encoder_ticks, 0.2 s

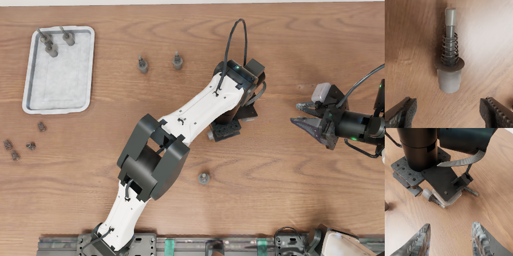R joints -15 76 56 -51 -58 -66, 287 -185 212, 41 76 -50, 88 -48 -2, 36. L joints -41 129 107 -77 -3 28, 307 -3 64, -7 15 -99, -93 -36 1, 51. Camera 28 39 888, 32 2 -95, 0 -100 -2
1872,2909,2688,1468,1388,1300,36,1576,3511,3264,1175,2012,2362,51

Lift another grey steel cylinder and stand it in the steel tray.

1872,2909,2688,1468,1388,1300,36,1567,3558,3299,1156,1995,2344,52
